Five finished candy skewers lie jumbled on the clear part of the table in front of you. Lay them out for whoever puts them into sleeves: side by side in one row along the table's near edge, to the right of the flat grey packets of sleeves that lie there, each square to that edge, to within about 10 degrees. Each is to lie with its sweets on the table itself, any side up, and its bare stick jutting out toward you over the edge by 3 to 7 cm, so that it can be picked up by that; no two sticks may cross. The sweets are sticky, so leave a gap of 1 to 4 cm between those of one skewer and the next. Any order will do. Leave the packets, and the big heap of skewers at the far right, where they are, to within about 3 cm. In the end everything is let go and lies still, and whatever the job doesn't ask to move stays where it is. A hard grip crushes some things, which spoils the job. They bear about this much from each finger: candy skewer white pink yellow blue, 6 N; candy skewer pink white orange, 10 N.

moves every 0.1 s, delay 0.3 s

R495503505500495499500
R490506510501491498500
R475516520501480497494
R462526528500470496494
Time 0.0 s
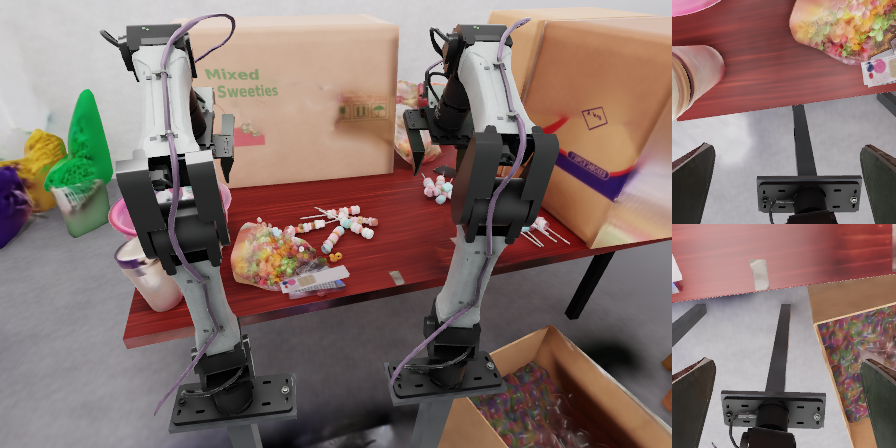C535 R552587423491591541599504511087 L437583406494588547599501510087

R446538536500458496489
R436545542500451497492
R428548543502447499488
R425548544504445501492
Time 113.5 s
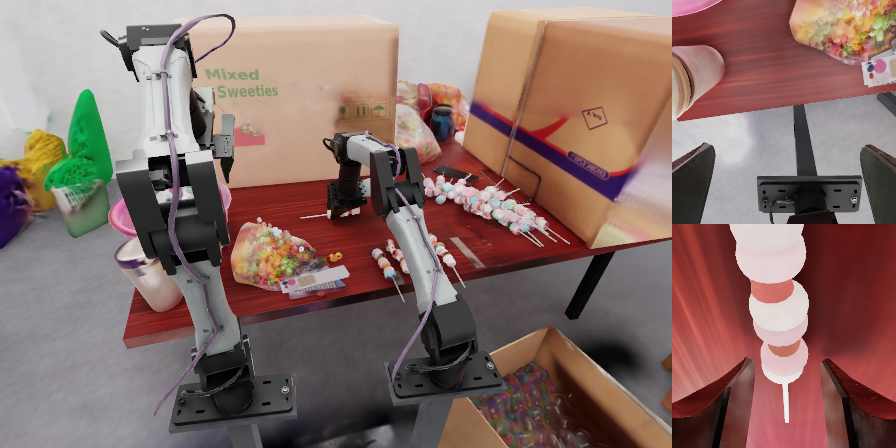C535 R498656483491596525520526406040 L437583406494588547599501510087

R500508502
R500508502
R499507503
R499503503
R499500503
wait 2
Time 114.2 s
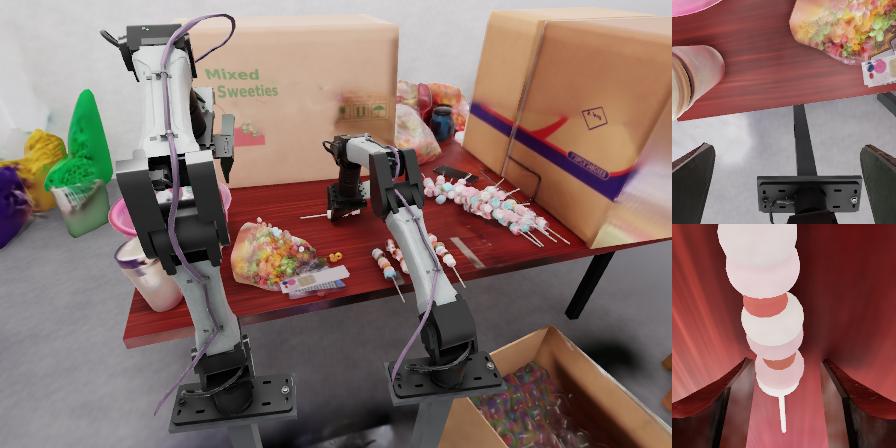C535 R498658483492597524520525405040 L437583406494588547599501510087

hold
R499501500500500500495
R498501499500500500495
R497501499500500500495
R496502498499500500495
R498502498499500500495
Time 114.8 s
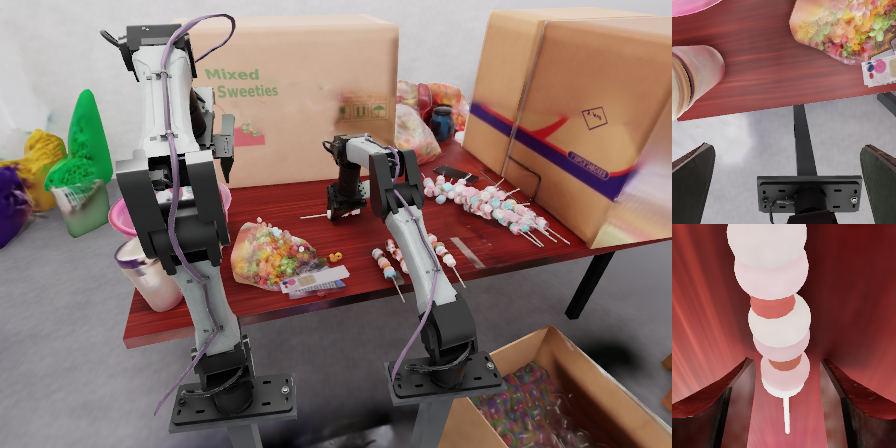C535 R497658484492597525520526406037 L437583406494588547599501510087

R499501498499501500495
R501501497499501500495
R501501497499501500495
R501501497499501500495
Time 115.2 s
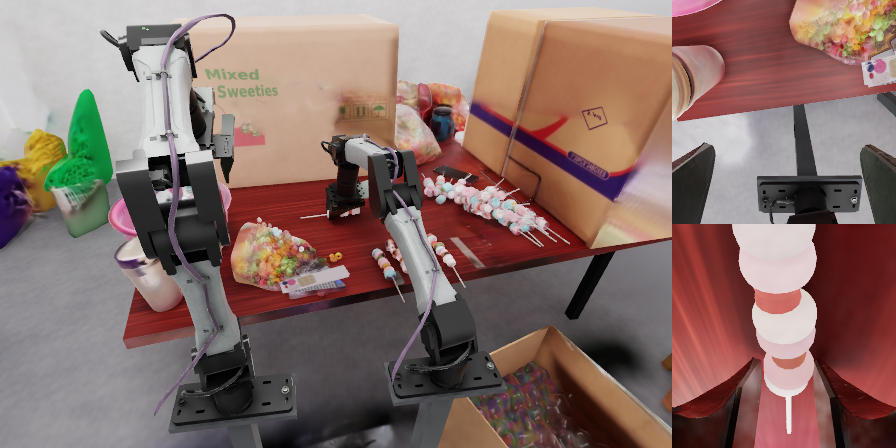C535 R496658484492596525521527406031 L437583406494588547599501510087

R501501497499501500495
R501501497499501500495
R501500497499500500495
R501500497499500500495
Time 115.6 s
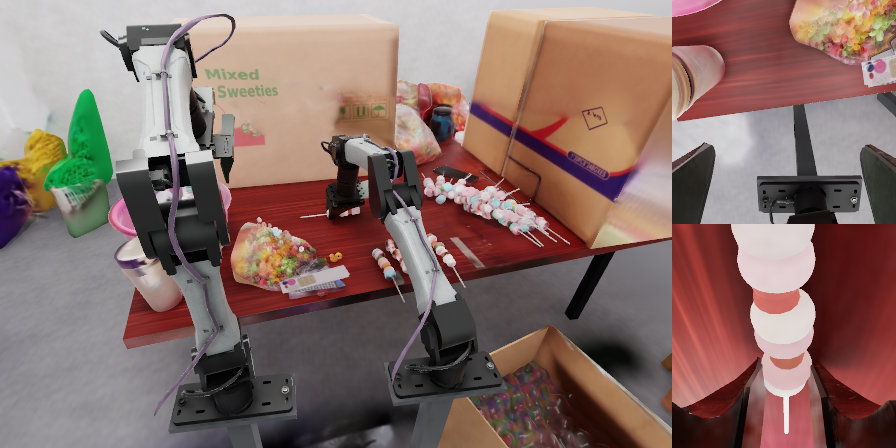C535 R496658484492596525521527406024 L437583406494588547599501510087

R501500497
R501500497
R501500497
R500499497499500500508
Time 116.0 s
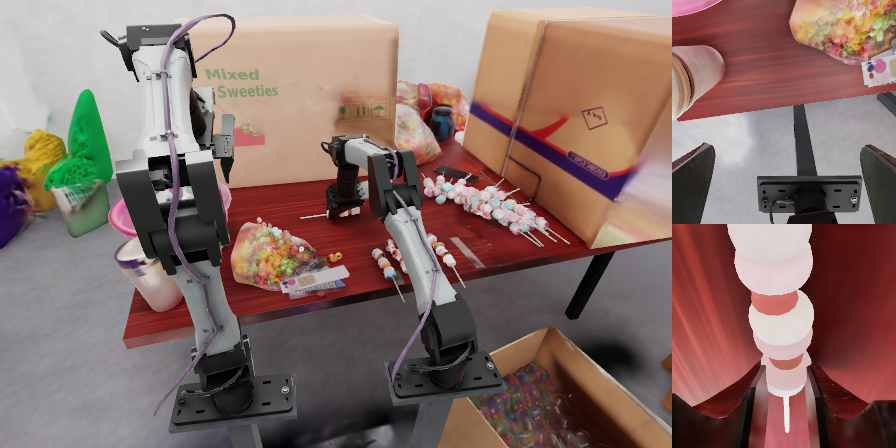C535 R496659484492596525520526406021 L437583406494588547599501510087

R501497498
R500492498500500500500
R500488499501500500500
R499483500502500501500
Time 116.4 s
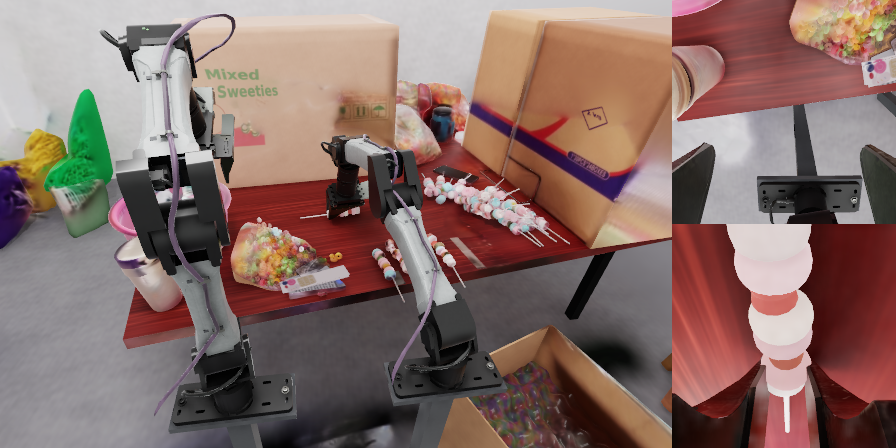C535 R496659484492596525520527406021 L437583406494588547599501510087

R499478501503500501500
R499477501503500501500
R499476501504499501500
R499476501504499501500
R499476501504499501500
R499476501503499501500
R499476502504499501500
R499476502504499501500
R499476502504499501500
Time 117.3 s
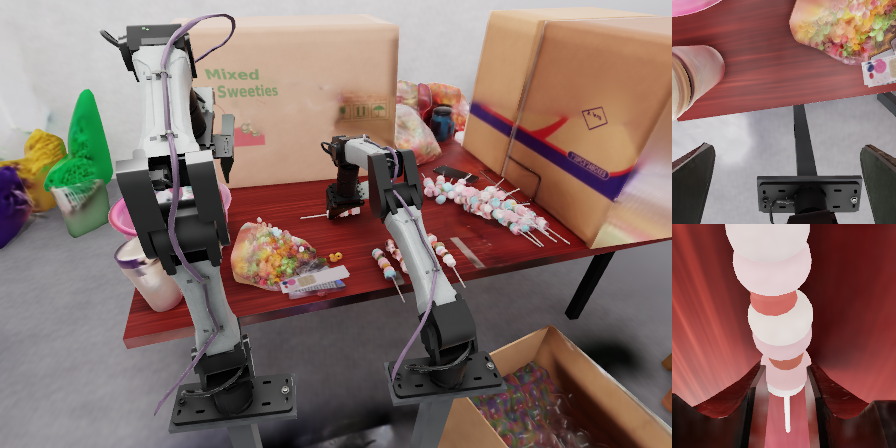C535 R496659484492596525520527406021 L437583406494588547599501510087

R499479502503500501500
R500487501
R501497500
R501501499
hold
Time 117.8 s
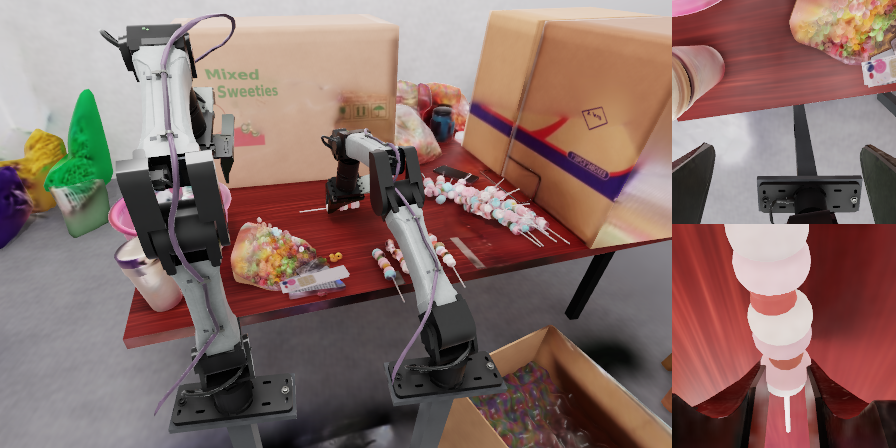C535 R496653485490595529519530407021 L437583406494588547599501510087

hold
hold
hold
hold
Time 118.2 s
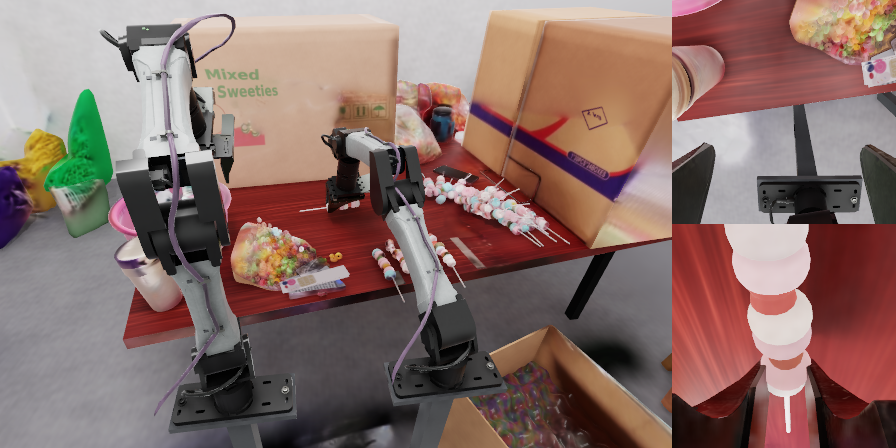C535 R496653485491595529519530407021 L437583406494588547599501510087

hold
hold
hold
R500481499505494500500
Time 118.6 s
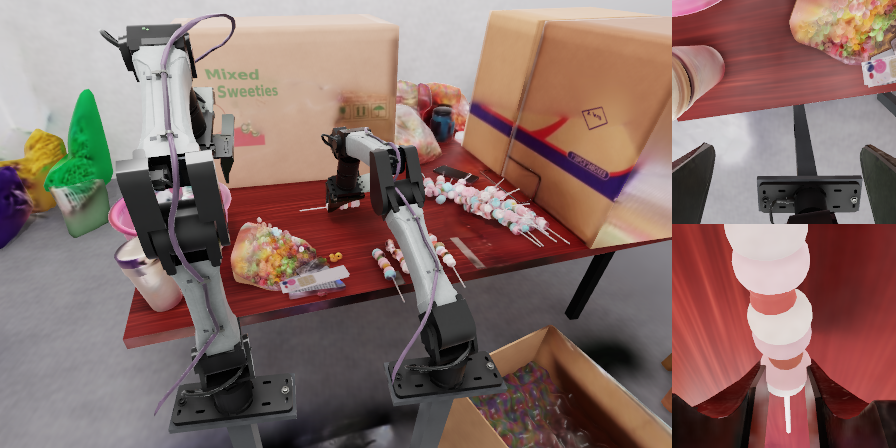C535 R496652485491595529519530407021 L437583406494588547599501510087

R501461497510488499500
R506451482512476495500
R510446471514467492500
R516467455511456487500
R520491445507449483500
R523512437503444481500
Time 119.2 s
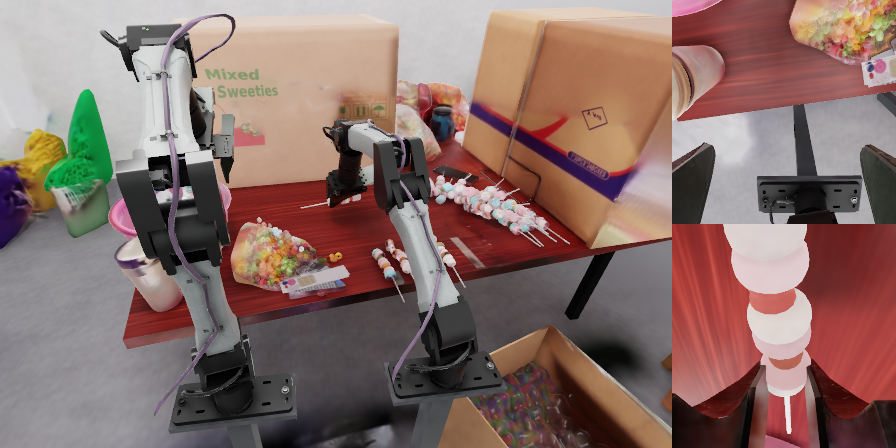C535 R498643480490594531531533411021 L437583406494588547599501510087

R523520434500442480500
R522518433500441482500
R521513433501441484500
R521517433498443487500
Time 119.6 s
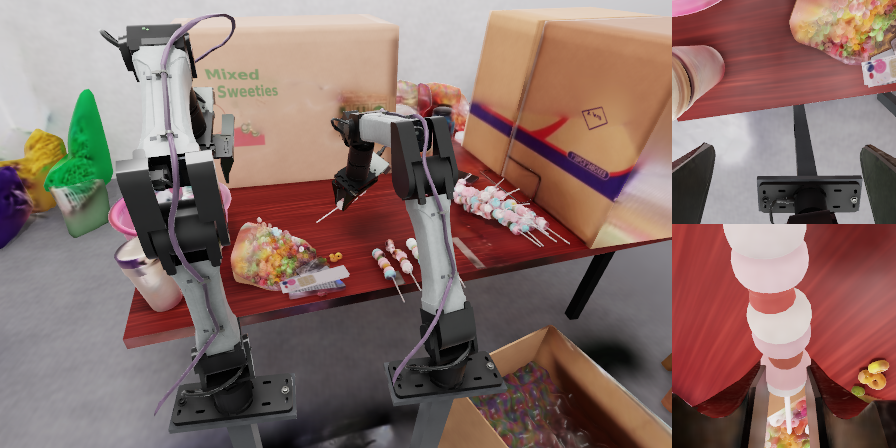C535 R506637460490595529572527435021 L437583406494588547599501510087

R521523435495446488500
R518534443491455490500
R515541449487464492500
R510540464487476495500
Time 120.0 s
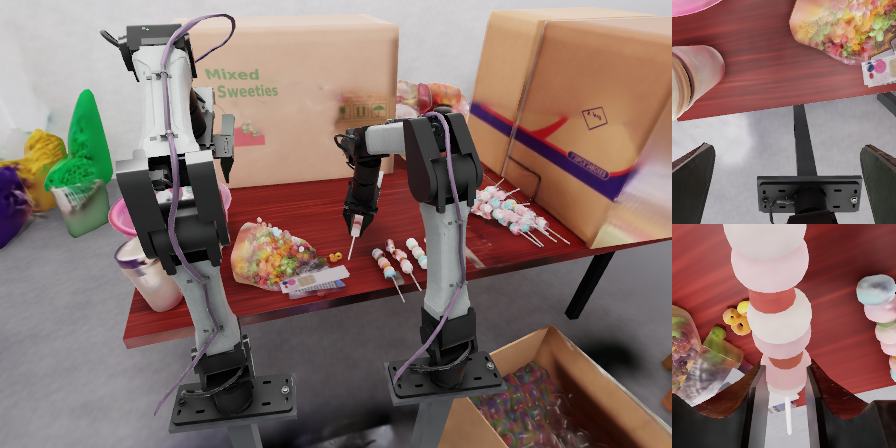C535 R515641437493598519598510482021 L437583406494588547599501510087

R506536475489485497500
R503531485491492498500
R501532487490495499500
R501529488491497499500
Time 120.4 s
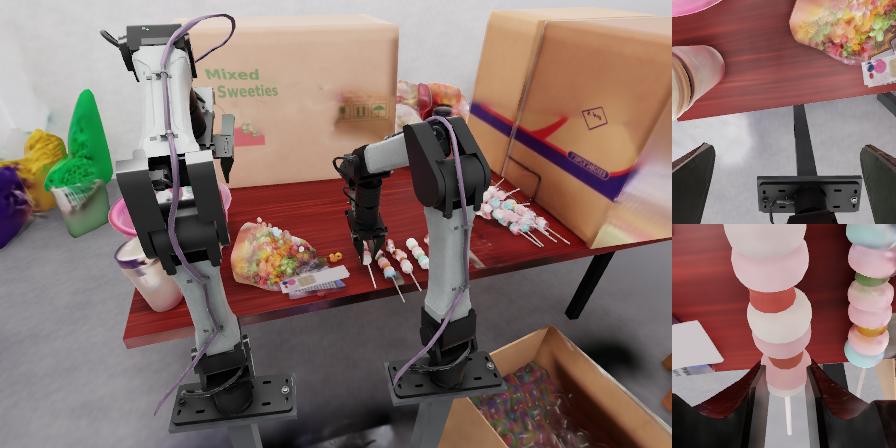C535 R520649423499600507599500513021 L437583406494588547599501510087

R501524489492498500500
R500520489494498500500
R500519489494498500500
R500519489494498500500
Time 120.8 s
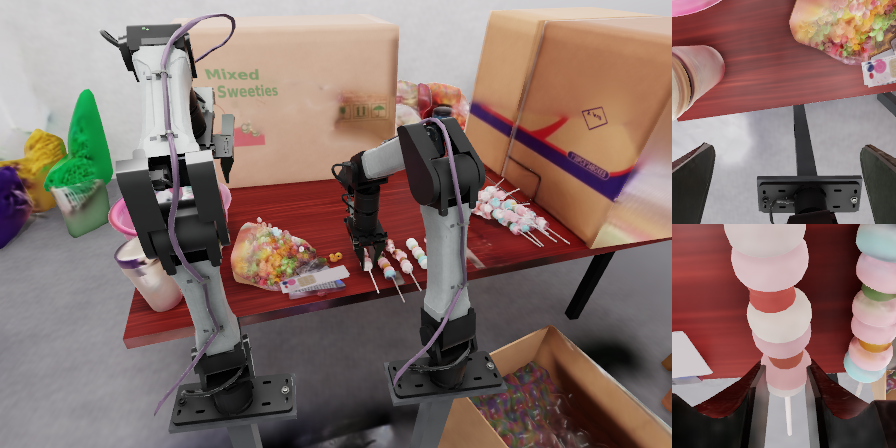C535 R520653422500600503599499517021 L437583406494588547599501510087

R500519489494498500500
R500516490494498500500
R499509494497498501500
R498503498
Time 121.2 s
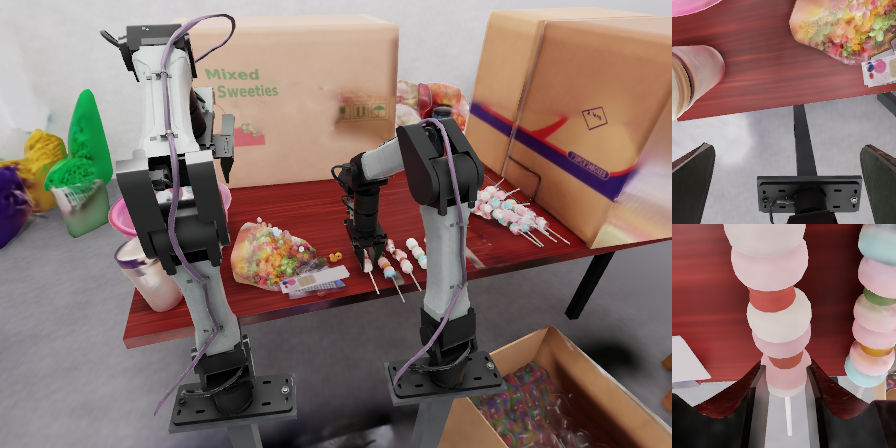C535 R521654421501600502599499517021 L437583406494588547599501510087

R498500499
R498499499
hold
hold
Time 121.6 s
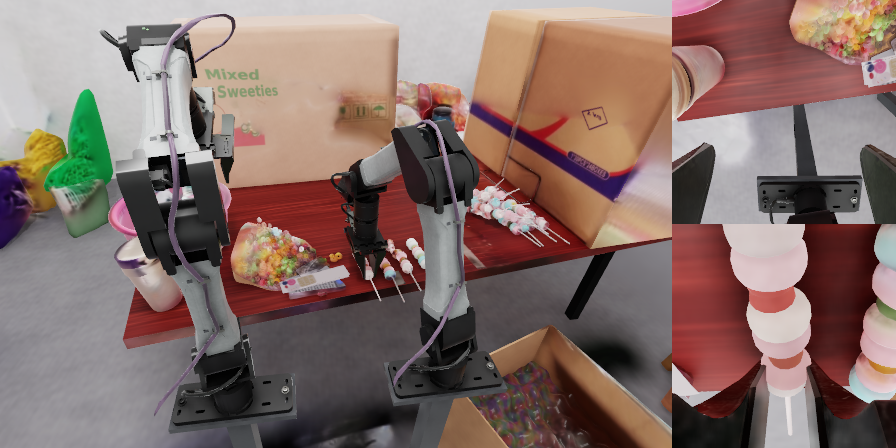C535 R521658420501600499598499519021 L437583406494588547599501510087

hold
hold
hold
R501499500500501500523
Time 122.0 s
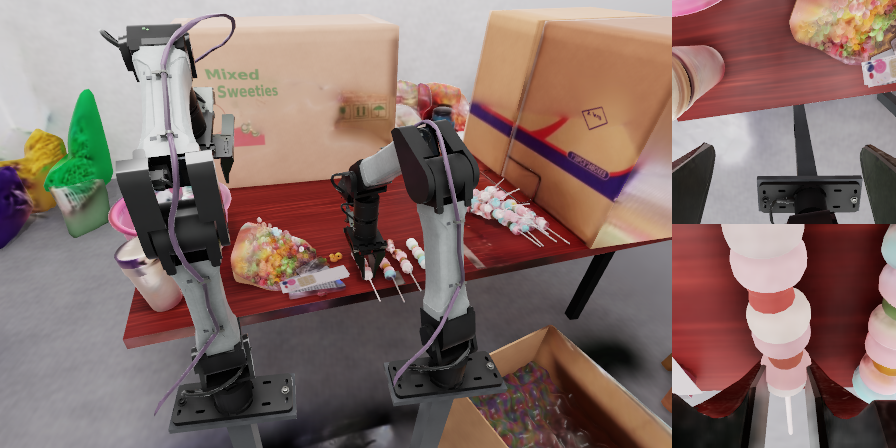C535 R520658420500600498598500519021 L437583406494588547599501510087

R501499500500501500523
R501499500500501500516
hold
hold
hold
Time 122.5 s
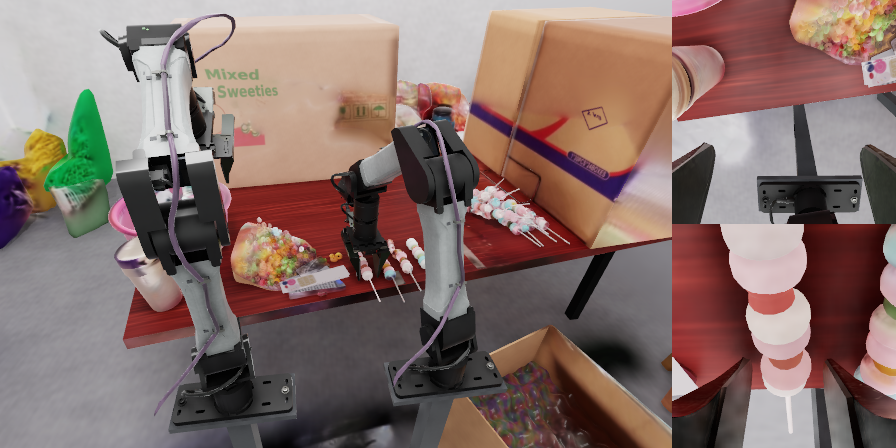C535 R520658419500600498598500519043 L437583406494588547599501510087

R502493497499500499500
R503487494497500498500
R503471496500500499500
R502455500504500500500
R499434510518499504500
R497420516530498507500
R498421512536498508500
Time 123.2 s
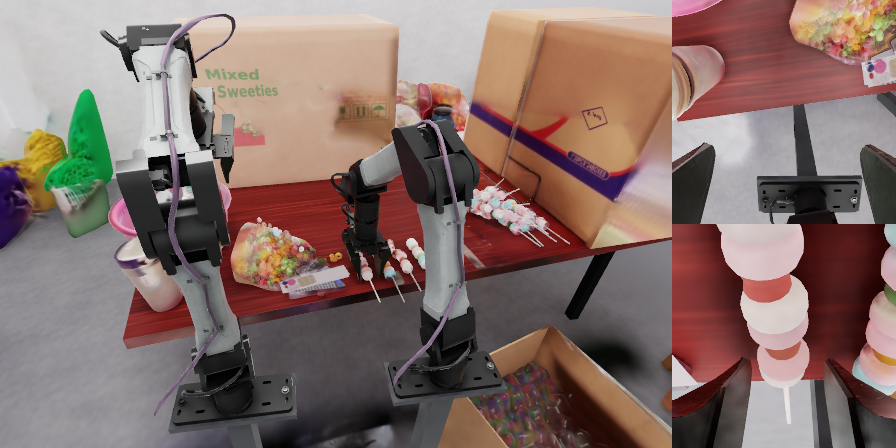C535 R521656418501600496598500519044 L437583406494588547599501510087

R500431507537498507500
R504460502526499502500
R503479504517499500500
R502491510510500498500
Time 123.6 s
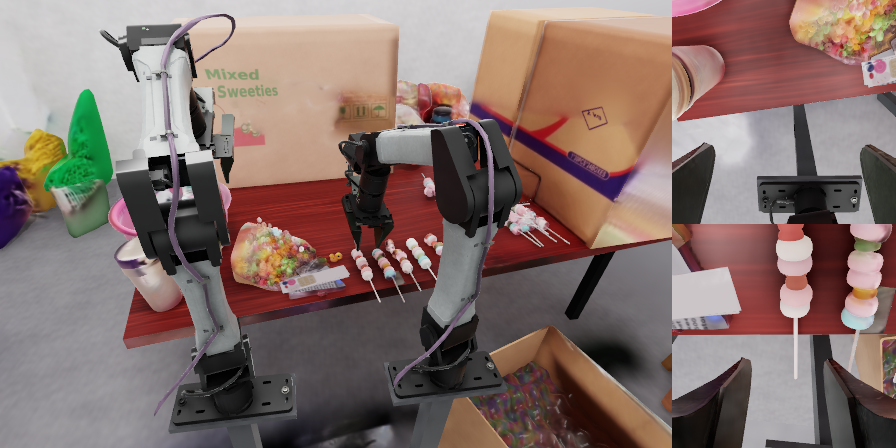C535 R519633420490597524598505522044 L437583406494588547599501510087

R502496511508501498500
R502494512508501498500
R501494512508501499500
R501492512507501499500
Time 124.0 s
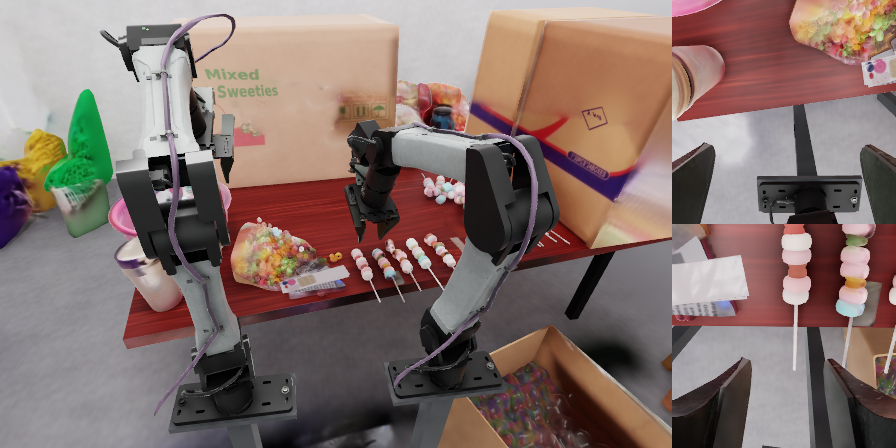C535 R520626418487592536597504524044 L437583406494588547599501510087

R501492512507501499500
R500492510507501499500
R500493508505500500500
R500495505504500500500
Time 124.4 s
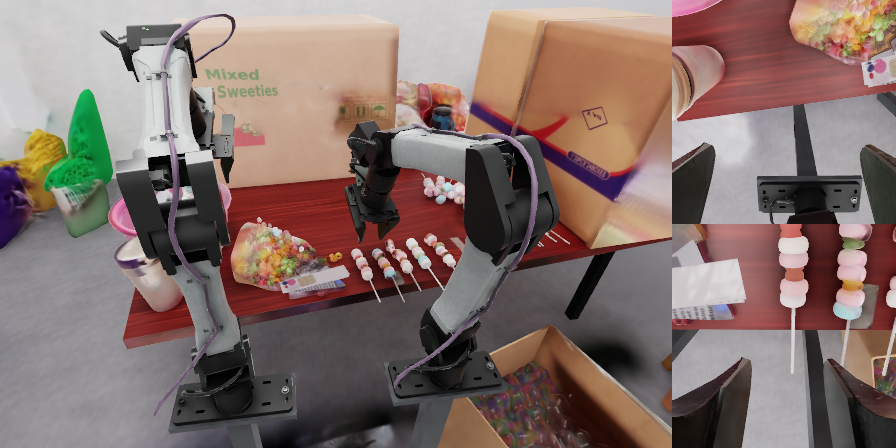C535 R520627418488592537597503524044 L437583406494588547599501510087

R500497503
hold
hold
hold
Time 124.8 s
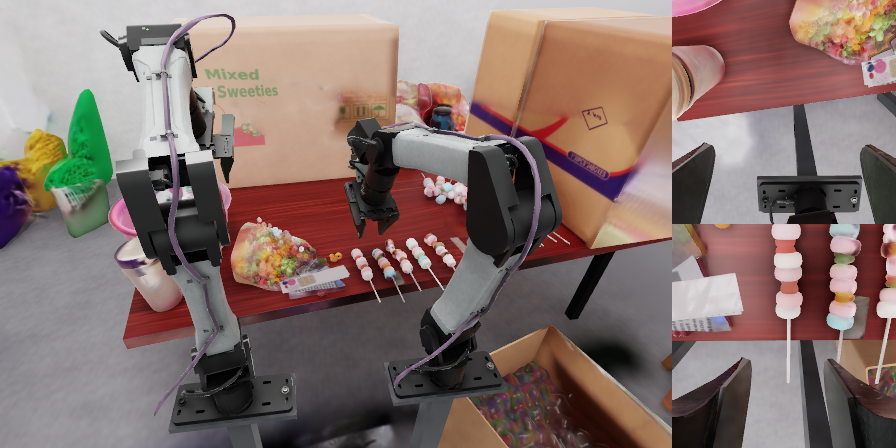C535 R520625420488590542597502523044 L437583406494588547599501510087

hold
hold
hold
hold
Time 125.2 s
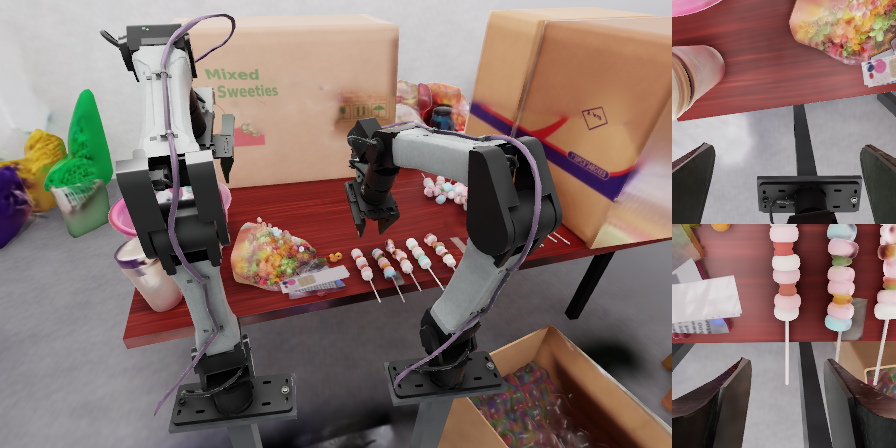C535 R520625421489590543597501523044 L437583406494588547599501510087

hold
hold
hold
hold
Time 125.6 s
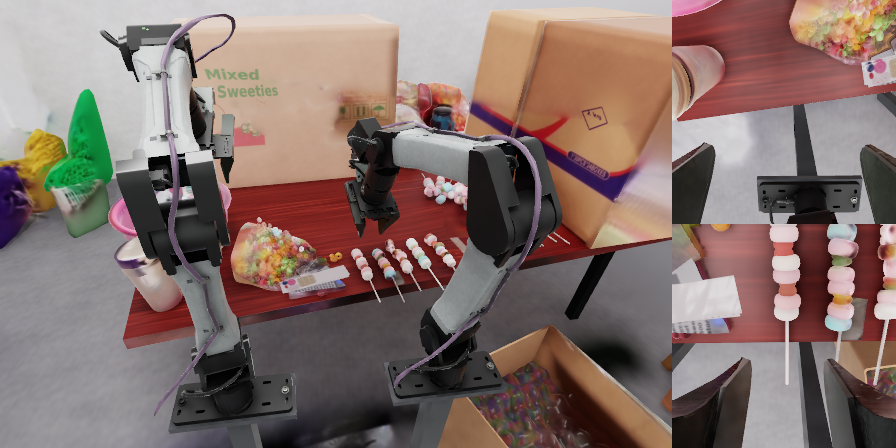C535 R520625421489590543597501523044 L437583406494588547599501510087

hold
hold
hold
hold
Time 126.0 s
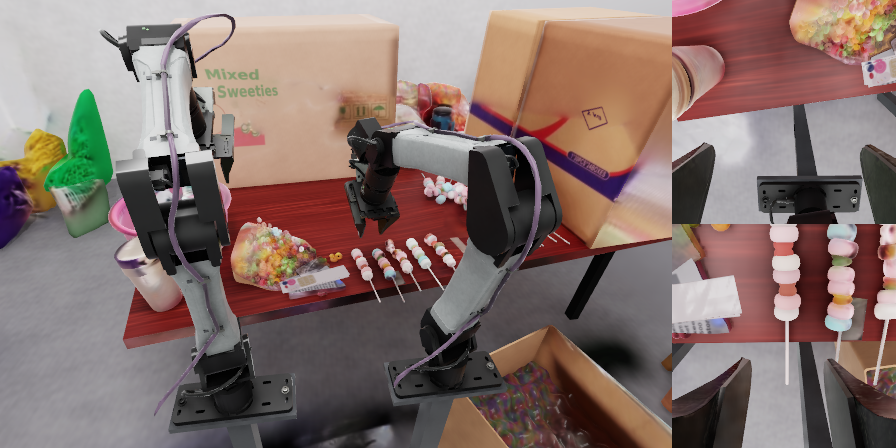C535 R520625421489590543597501523044 L437583406494588547599501510087

done
